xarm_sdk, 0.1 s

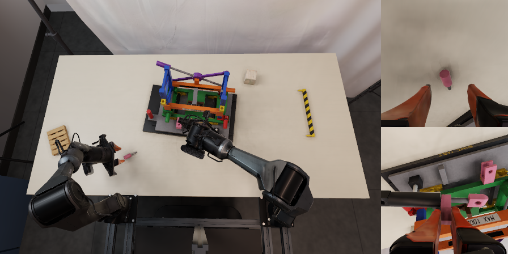R 290 -14 160, 43 -5 -90, 37 92 13, 13. L 200 321 57, 18 -32 -93, 93 35 6, 43. Camera 2 -3 980, 33 3 -94, 2 -100 -3
right.set_servo_cartesian([290.3, -13.6, 159.7, 171.7, 24.6, 154.8])
right.set_gripper_position(108)
left.set_servo_cartesian([199.9, 321.0, 57.1, 176.3, 21.4, 109.5])
left.set_gripper_position(366)

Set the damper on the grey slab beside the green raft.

right.set_servo_cartesian([319.1, 7.0, 144.5, 178.1, 31.0, 170.0])
right.set_gripper_position(0)
left.set_servo_cartesian([197.9, 319.2, 55.1, 176.9, 21.6, 109.6])
left.set_gripper_position(375)
